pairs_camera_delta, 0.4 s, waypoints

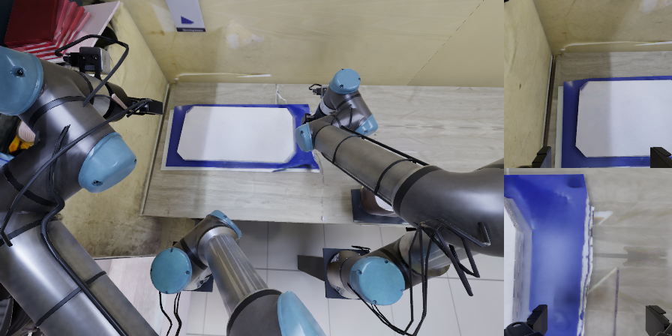R 267 -161 934, 2 26 96, 100 -1 -2, 87. L -273 -144 567, 4 -14 99, 100 5 -3, 88. Camera 892, -3 -34 -94

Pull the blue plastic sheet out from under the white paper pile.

R: position x=-3 y=+13 z=+38 rotation rx=-4.9 ry=+0.2 rz=-0.5 grip=-46
